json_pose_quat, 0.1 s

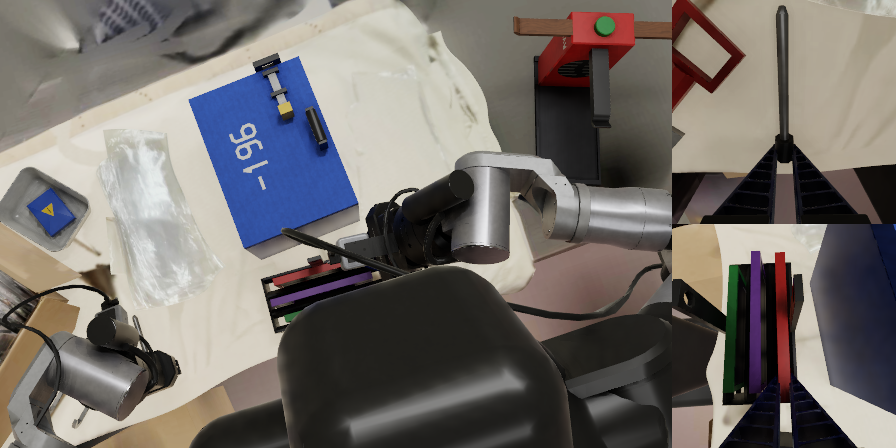R 231 -63 73, 2 54 -84, 100 -3 0, 11. L 148 301 -9, -5 0 -100, 6 -100 0, 17. Camera 125 9 1110, 16 -5 -99, -30 -95 0
{"right": {"position": [0.231, -0.063, 0.073], "rotation": [0.194, -0.691, -0.667, -0.201], "gripper": 0.011}, "left": {"position": [0.148, 0.301, -0.009], "rotation": [0.001, -0.999, -0.031, 0.026], "gripper": 0.017}}

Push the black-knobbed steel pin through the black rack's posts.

{"right": {"position": [0.230, -0.063, 0.067], "rotation": [0.195, -0.691, -0.666, -0.202], "gripper": 0.000}, "left": {"position": [0.147, 0.300, -0.010], "rotation": [0.000, -0.999, -0.031, 0.027], "gripper": 0.000}}
